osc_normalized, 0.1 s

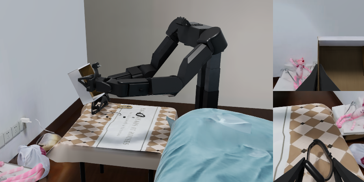R 604 -77 70, 57 60 -56, 73 -69 0, 50. L 725 148 329, 75 -66 6, -66 -75 1, 3. Camera 977 1693 832, -32 -88 -34, -94 34 0

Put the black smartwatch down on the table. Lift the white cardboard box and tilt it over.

[-0.014, 0.050, -0.003, 0.000, -0.001, -0.004, 0.12, 0.000, 0.000, 0.000, 0.000, 0.000, 0.000, 0.98]
